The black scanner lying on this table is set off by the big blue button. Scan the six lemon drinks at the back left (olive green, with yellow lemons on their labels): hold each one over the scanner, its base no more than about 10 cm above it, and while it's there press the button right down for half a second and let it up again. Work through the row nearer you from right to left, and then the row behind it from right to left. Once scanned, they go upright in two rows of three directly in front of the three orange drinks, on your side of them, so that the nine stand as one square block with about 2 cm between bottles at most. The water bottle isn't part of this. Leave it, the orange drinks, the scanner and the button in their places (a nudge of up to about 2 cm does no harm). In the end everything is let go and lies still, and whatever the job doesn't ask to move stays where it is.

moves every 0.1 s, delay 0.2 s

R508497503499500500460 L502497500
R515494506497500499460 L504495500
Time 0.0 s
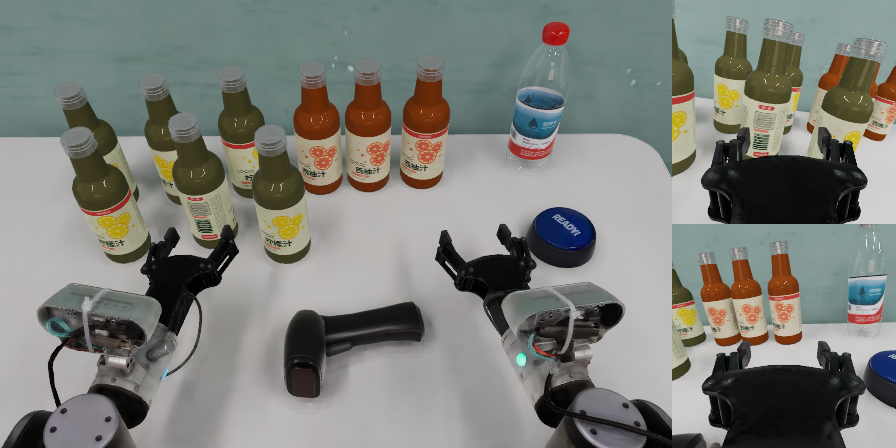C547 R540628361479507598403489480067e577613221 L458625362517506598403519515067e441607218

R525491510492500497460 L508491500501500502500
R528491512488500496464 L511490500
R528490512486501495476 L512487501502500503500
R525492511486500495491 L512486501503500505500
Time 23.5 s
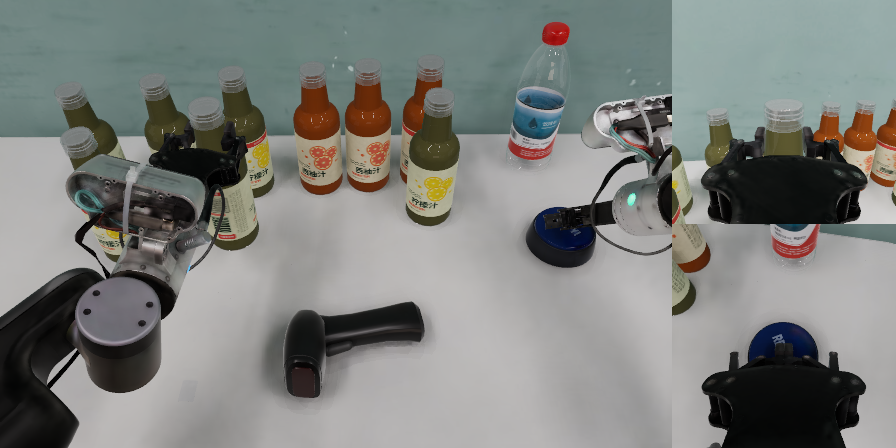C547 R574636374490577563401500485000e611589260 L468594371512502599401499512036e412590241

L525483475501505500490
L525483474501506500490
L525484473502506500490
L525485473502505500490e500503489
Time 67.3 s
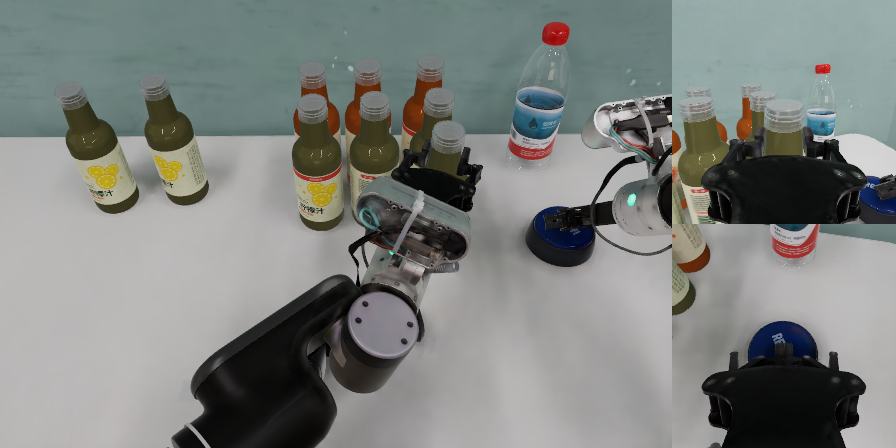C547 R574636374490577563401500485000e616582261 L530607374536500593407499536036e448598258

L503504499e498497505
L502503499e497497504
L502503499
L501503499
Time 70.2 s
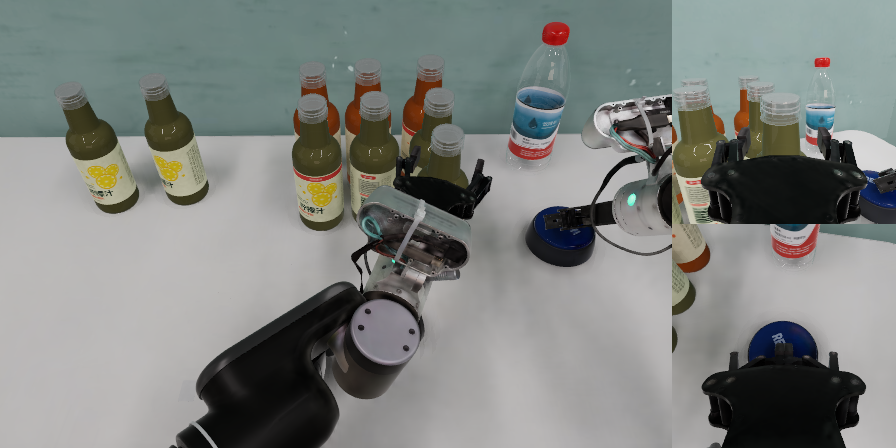C547 R574636374490577563401500485000e616582261 L531610373536501593407500536066e447598258

L494497492
L489497484
L478498482501498500500
L471497483
L465497491501497500500
L463496498500495500500
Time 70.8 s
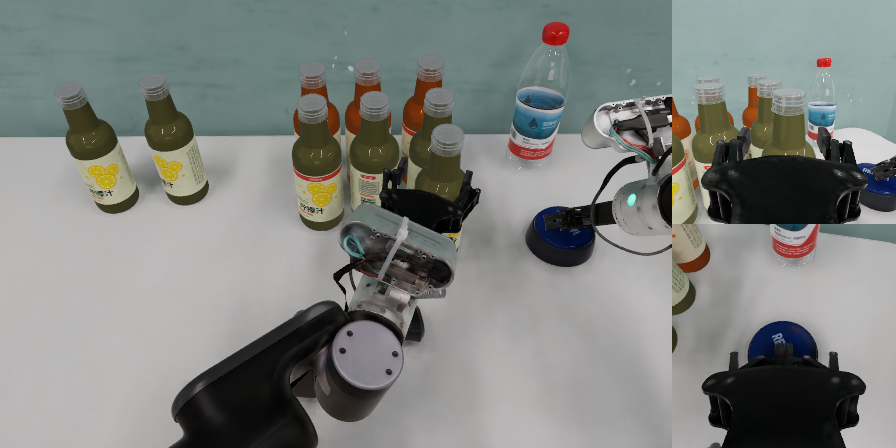C547 R574636374490577563401500485000e616582261 L524610367535500593407500535066e441599254

L463495503500494500500
L462496506501494499500
L462496509501494499500
L462496510501494500500
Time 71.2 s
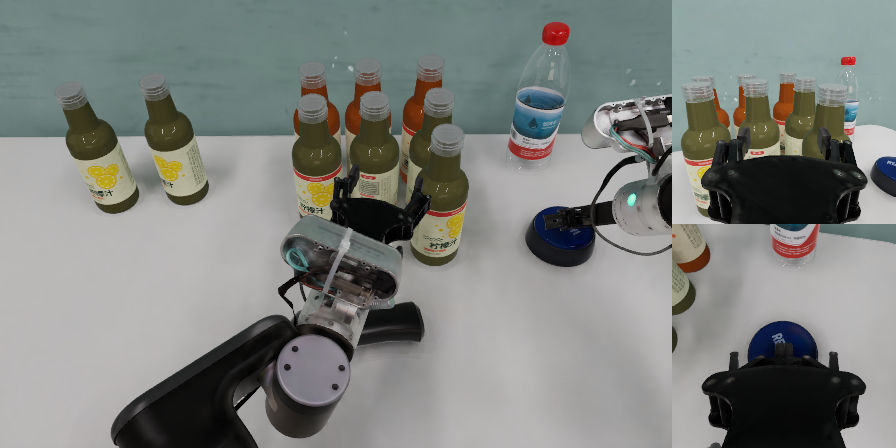C547 R574636374490577563401500485000e616582261 L510609367529501596404500529066e433599249

L463495511501493500500
L463496512501492500500
L463496513501493499500
L462497513501493500500
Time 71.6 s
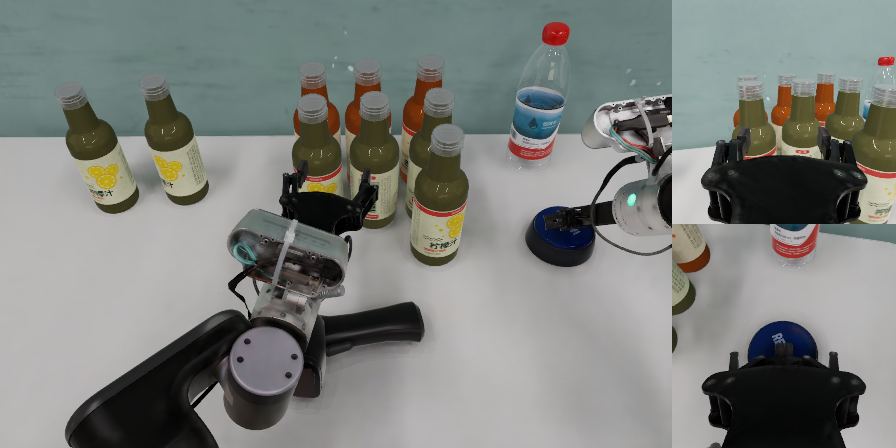C547 R574636374490577563401500485000e616582261 L496609371520501598402500520066e428598248

L462498514501492500500
L463497514501492500500e498500498
L463497515501493500500
L463497515500494500500
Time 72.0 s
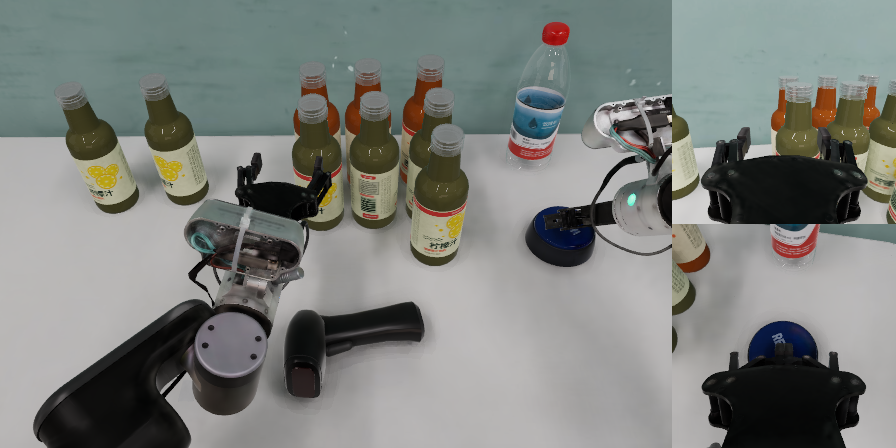C547 R574636374490577563401500485000e616582261 L482609376511500599401500511066e426597247

L463497516500495500500
L464495517501495500500
L477496511501496500500
L480496509501497500500
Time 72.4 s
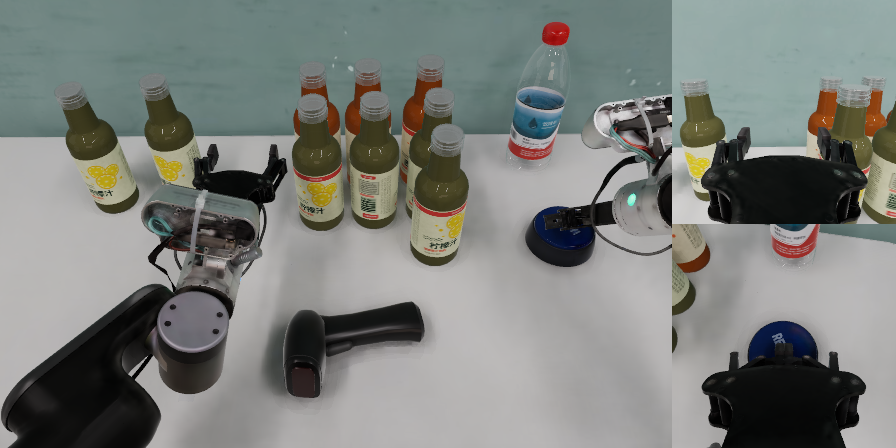C547 R574636374490577563401500485000e616582261 L468610382504501600400500504066e424596248

L480496510
L478495511501498500500
L482495509
L486495508
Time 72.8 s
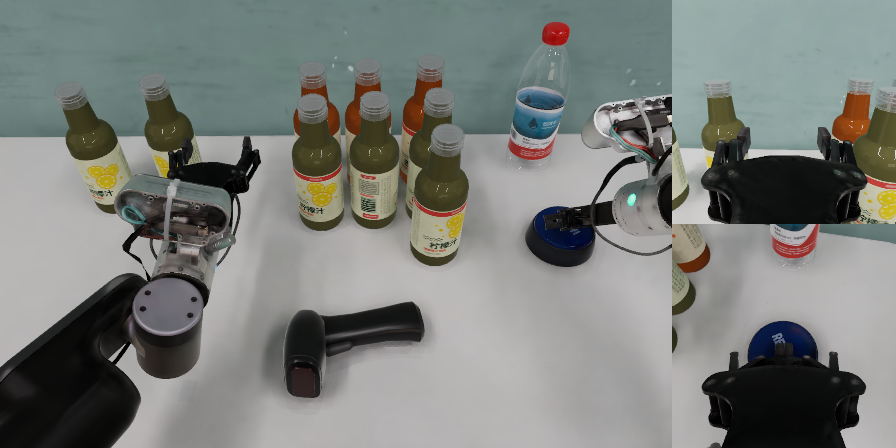C547 R574636374490577563401500485000e616582261 L461610385501501600400500501066e423595249

L487496507
L489496506501499500500
L492496503
L493496503
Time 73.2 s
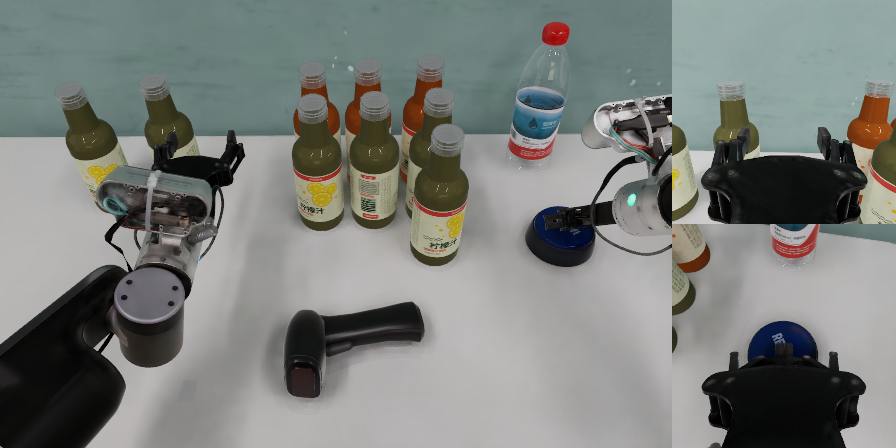C547 R574636374490577563401500485000e616582261 L457609387501501600400500501066e423594250

L493496504
L491496505
L491495505
L494495503
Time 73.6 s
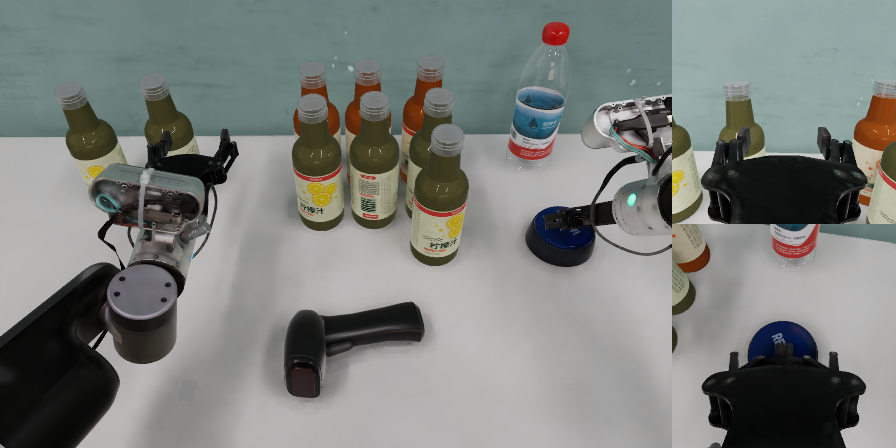C547 R574636374490577563401500485000e616582261 L455610388501501600400500501066e422593250

L497495502e503502499
L498496501
L498498501
L498498501
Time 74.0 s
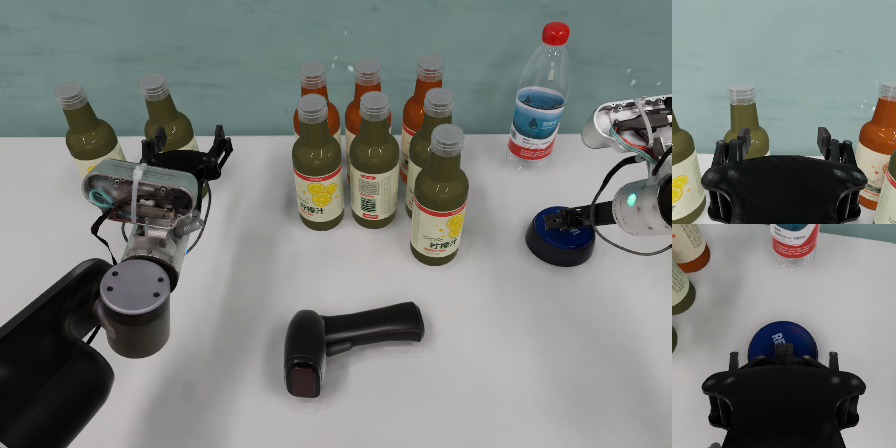C547 R574636374490577563401500485000e616582261 L454609389501501600400500501066e423593250

L499497501
L499497500
L499497500
L499497500
L499497500
L499497500
L499498500
L499498500
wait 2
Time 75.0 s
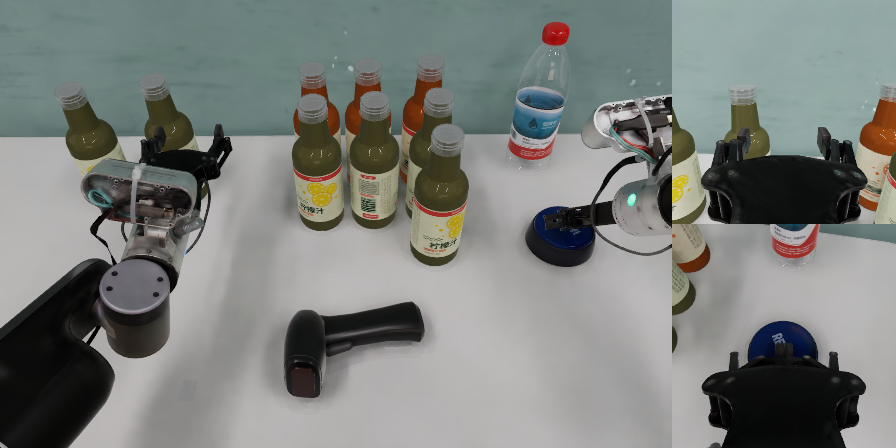C547 R574636374490577563401500485000e616582261 L454609389500500600400500500066e423593251

hold
L492499505
L485499510
L478499517
L477499520
L484499514
L489499513
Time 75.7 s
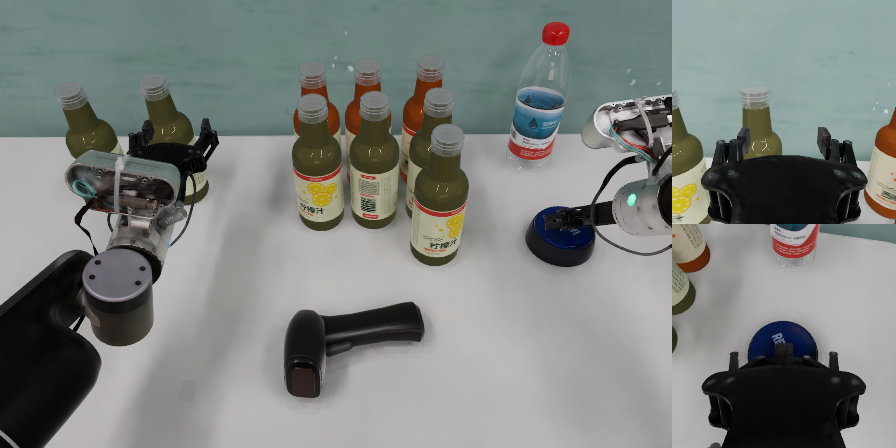C547 R574636374490577563401500485000e616582261 L447609395501500600400500501066e423592253

L492499514
L490498514501499500500
L493499512
L497500511
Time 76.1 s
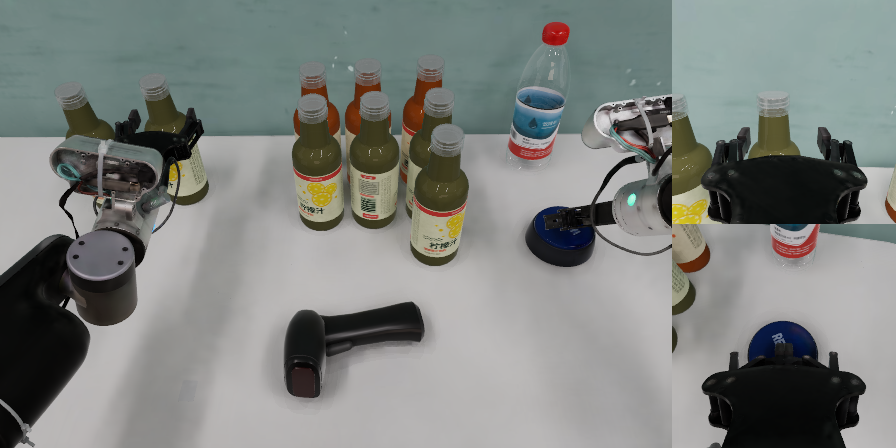C547 R574636374490577563401500485000e616582261 L442608399500500600400500500066e424590257

L498499510
L499499508
L499500507
L500500507
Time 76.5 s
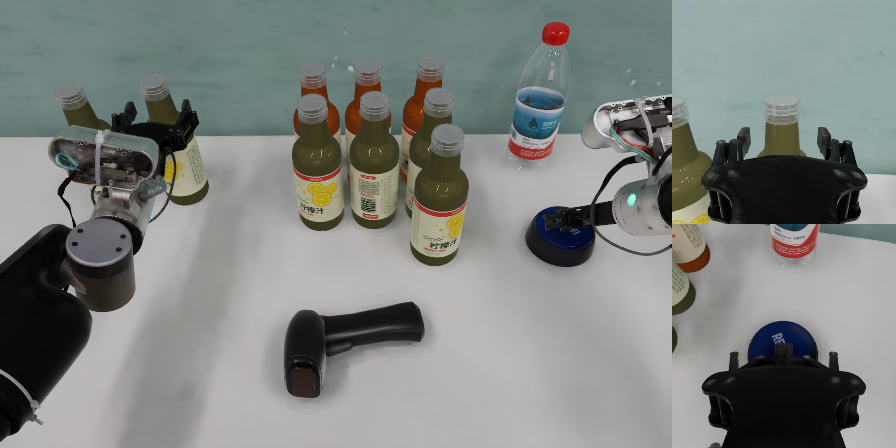C547 R574636374490577563401500485000e616582261 L441608403499500600400500499066e426589261

L501499508
L501499506
L501499503
hold
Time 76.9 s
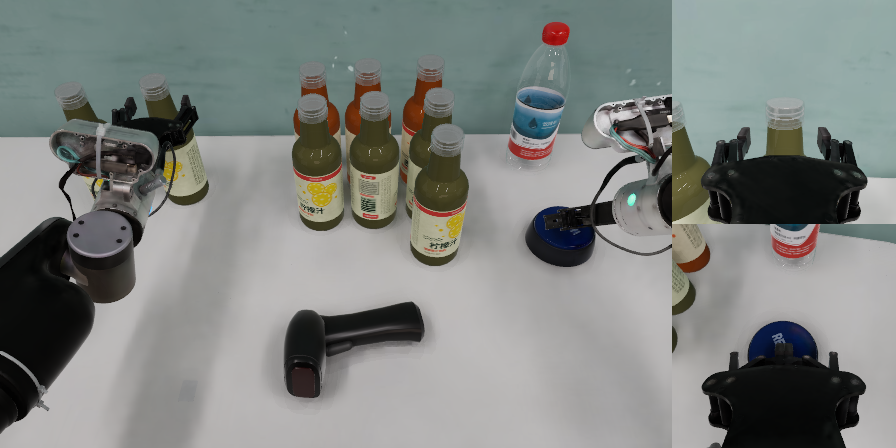C547 R574636374490577563401500485000e616582261 L441608406499500600400500499066e428588263

L502500501
L502500501
hold
hold
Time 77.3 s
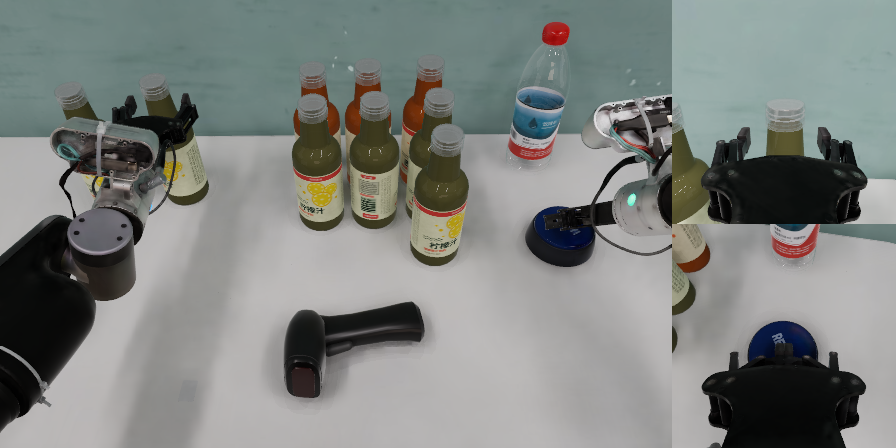C547 R574636374490577563401500485000e616582261 L441608406499500600400500499066e428588263

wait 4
L500500500500500500460
L500500500500500500460
L500500500500500500460
L500500500500500500464
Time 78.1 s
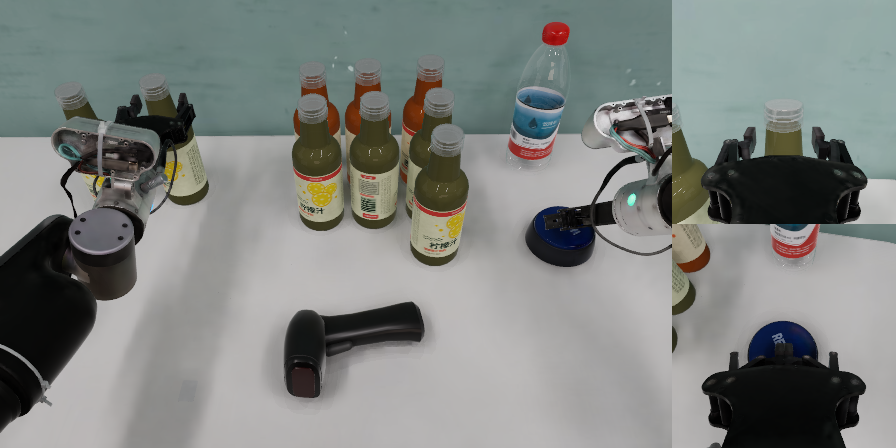C547 R574636374490577563401500485000e616582261 L441608406500500600400500500036e428588264

L500500500500500500465
L500500500500500500465
L502491497
L505482494
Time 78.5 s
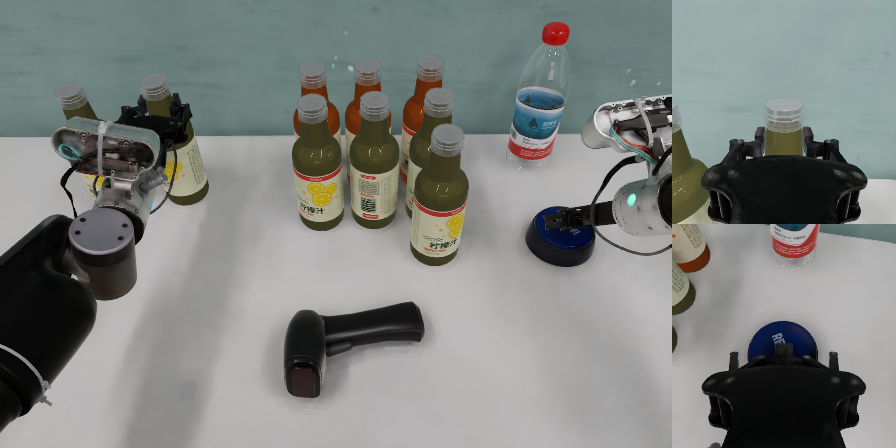C547 R574636374490577563401500485000e616582261 L441608406500500600400500500036e427588263

L511474488
L516469483502502499490
L520472479502503499490
L519475477
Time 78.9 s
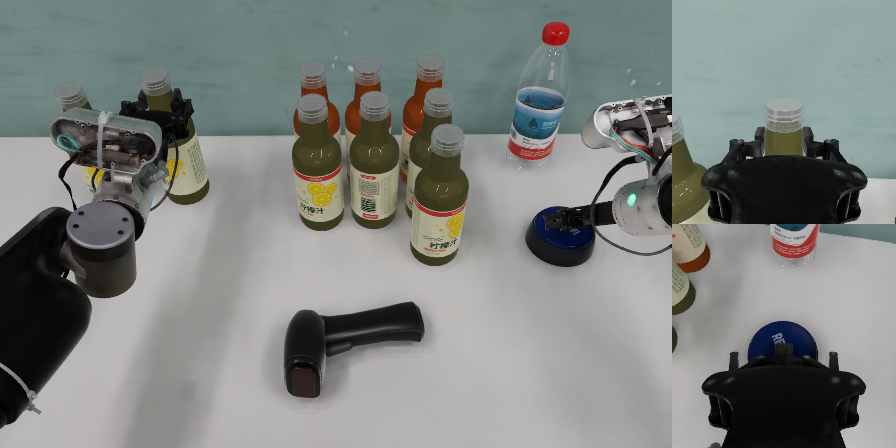C547 R574636374490577563401500485000e616582261 L445602401501501600400499501036e424589259

L521478476501503499490
L522479475501504499490
L521481475502504500490
L522482475502504500490
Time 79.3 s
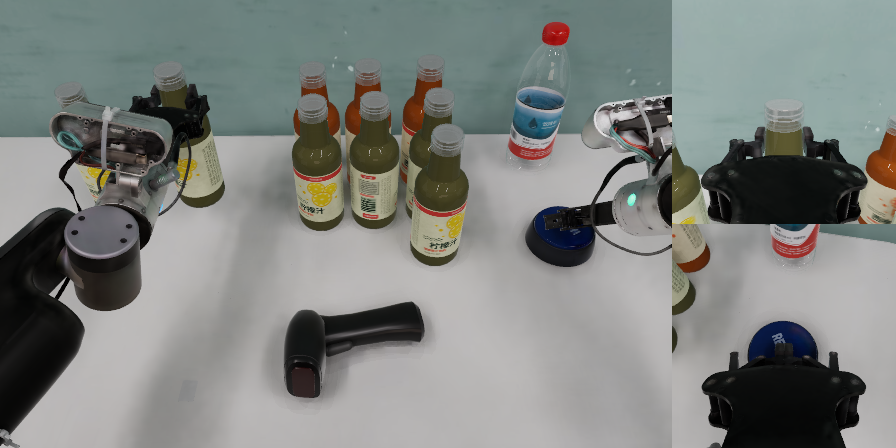C547 R574636374490577563401500485000e616582261 L453596392504502600400500504036e419590252

L522484474501504499490
L523484474501504499490
L522486473502505499490
L522486473502505500490
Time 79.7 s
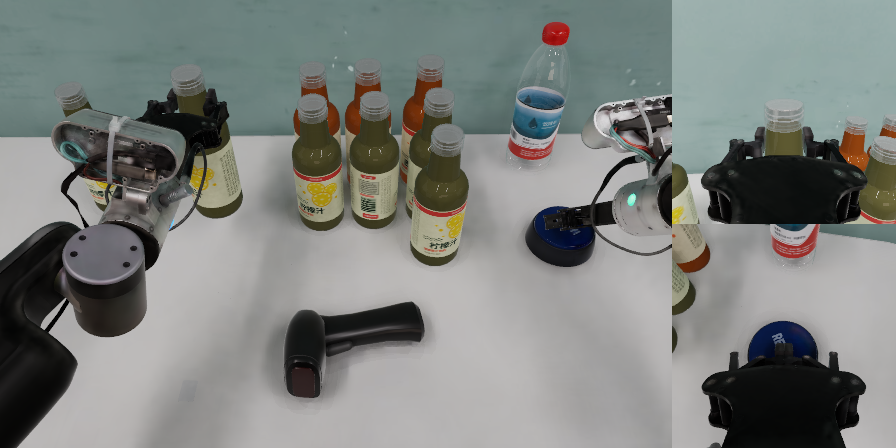C547 R574636374490577563401500485000e616582261 L462592382510501599400500510036e415590246

L522488473501505500490
L524487473501505500490e498504486
L523488473501505499490e499504486
L522488473502505499490
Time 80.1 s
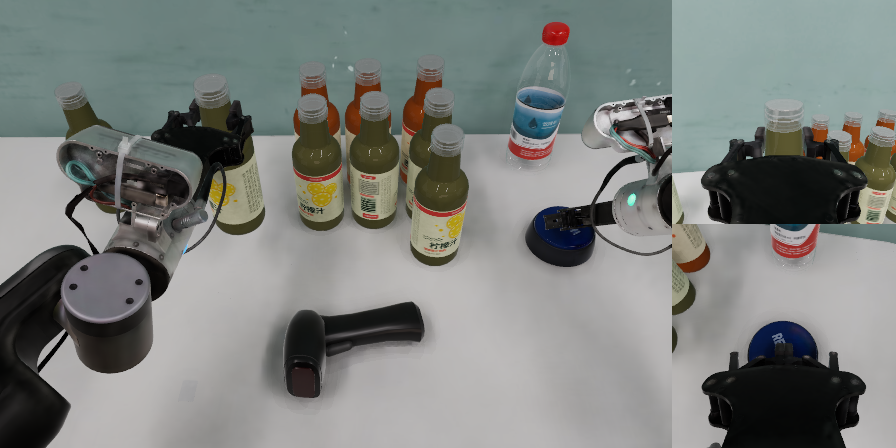C547 R574636374490577563401500485000e616582261 L471589371517502599401499517036e413591241

L522488473502504500490
L523491473501504500490
L524490473501505499490
L522491473501504499490
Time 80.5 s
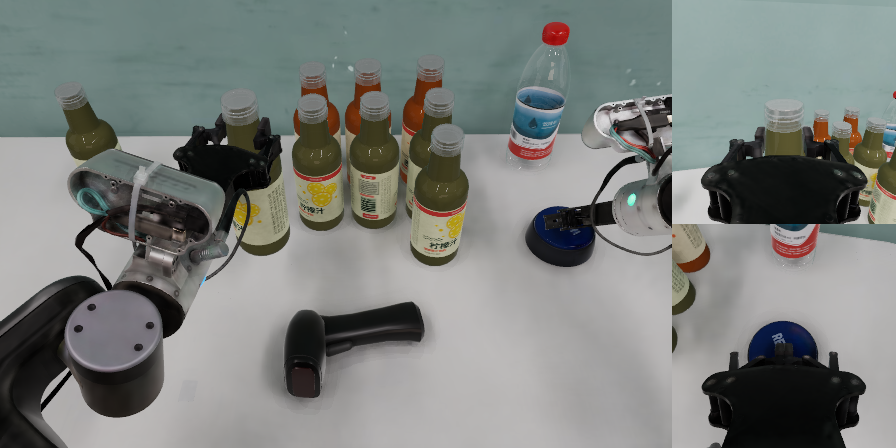C547 R574636374490577563401500485000e616582261 L480587361523501597403500523036e412592236

L522491472501504500490
L523492472501504500490
L523492472501503499490
L522493473501503499490
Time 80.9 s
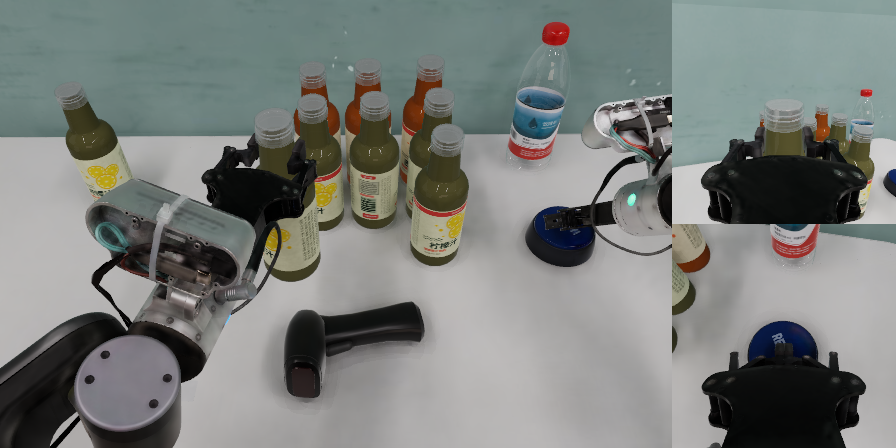C547 R574636374490577563401500485000e616582261 L489585350529501596404499529036e411592233

L515493483
L512494486
L512494485
L514494484
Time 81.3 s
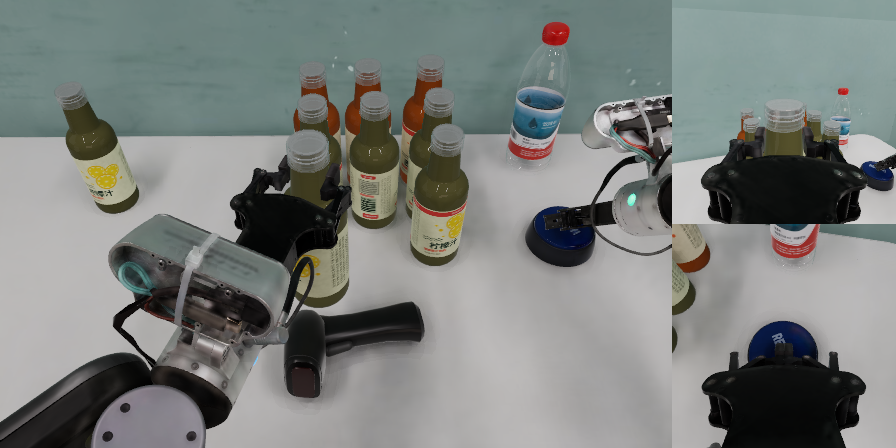C547 R574636374490577563401500485000e616582261 L495585342531501595405499531036e412593230

L510494487501501499490
L508494490
L506494492
L505494493
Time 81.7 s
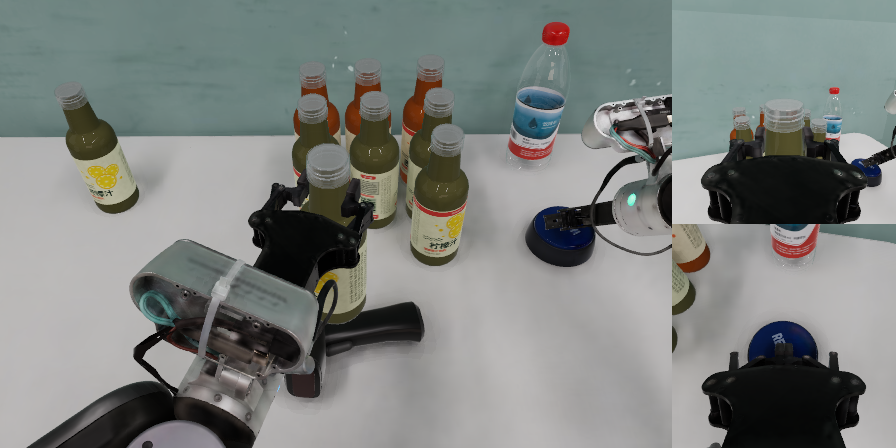C547 R574636374490577563401500485000e616582261 L500585337532501595405500532036e414595229

L503494495
L503495496
L504494495
L505494494
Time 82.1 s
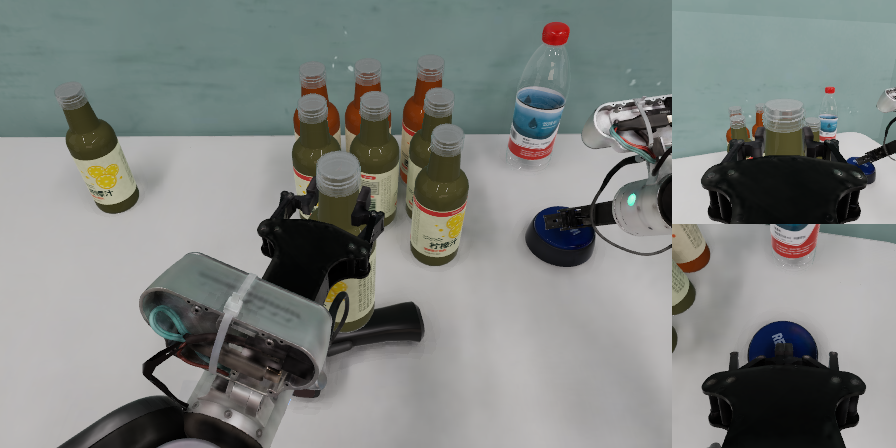C547 R574636374490577563401500485000e616582261 L502585335532501595405500532036e414595229

L504494495
L502495497
L500495498
L500494499
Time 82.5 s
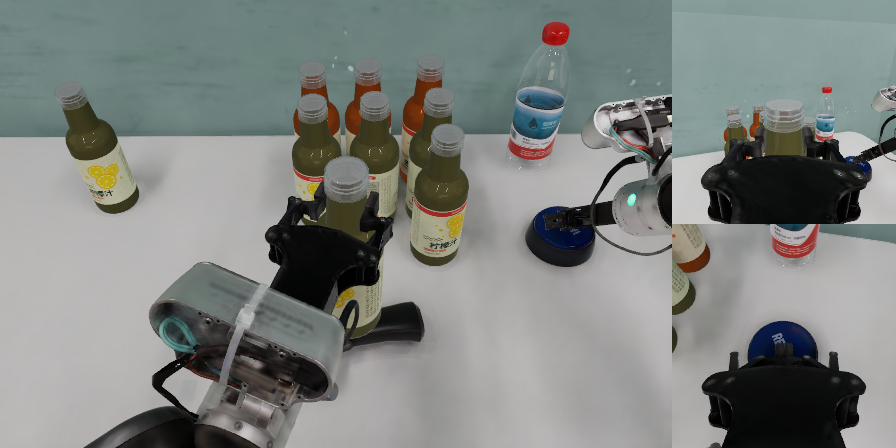C547 R574636374490577563401500485000e616582261 L503585334532501595405500532036e415596228

L499494500
L499494500
L499494500
L499494500
L499494500
L499495500
L500496500
L500498500
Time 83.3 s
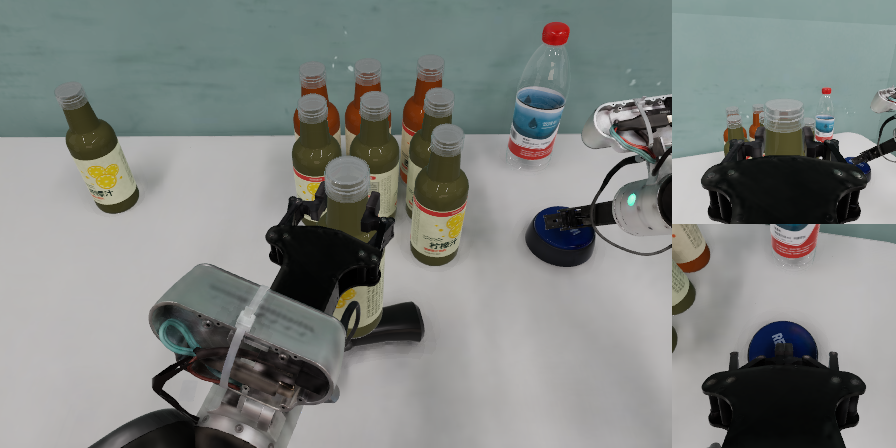C547 R574636374490577563401500485000e616582261 L503584333532501595405500532036e415596228

hold
hold
R500505500
R500509499
R499512499
